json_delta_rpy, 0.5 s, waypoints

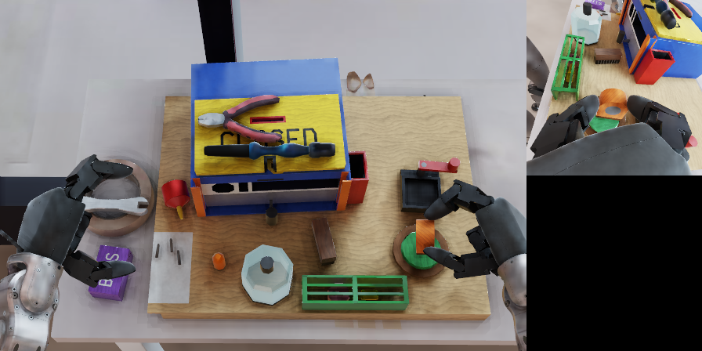R 332 -183 89, 15 82 -55, 97 -2 24, 34, tips -12 55 127, -13 97 125, -47 34 57. L 313 181 148, 24 -88 -41, 92 7 38, 95, tips 36 23 118, 36 134 125, 51 33 44. Camera 3 2 892, 45 3 -89, 4 -100 -1

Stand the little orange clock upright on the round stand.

{"right": {"position": {"x": -0.9, "y": -5.6, "z": -2.0}, "rotation": {"roll": 5.9, "pitch": -1.6, "yaw": -0.8}, "grip": 0.00, "thumb": {"thumb_x": -0.1, "thumb_y": -0.4, "thumb_z": 0.0}, "index": {"index_x": -0.2, "index_y": 0.8, "index_z": 0.1}}}
